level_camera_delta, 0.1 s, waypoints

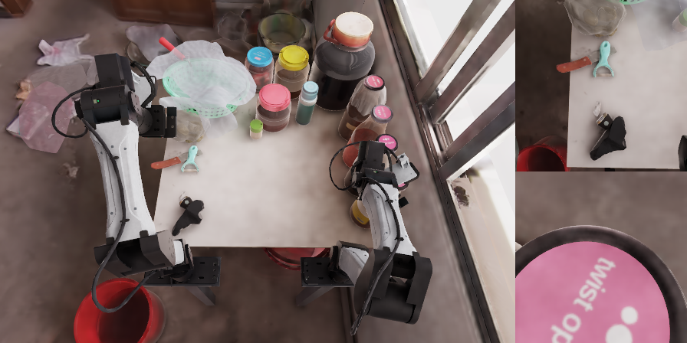R 393 802 381, 67 71 23, 38 -5 -92, 98. L -236 611 450, -1 87 49, 100 0 2, 98. Camera 1038, 2 88 48, 100 -2 0

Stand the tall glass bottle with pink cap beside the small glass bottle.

R450440480508485497501
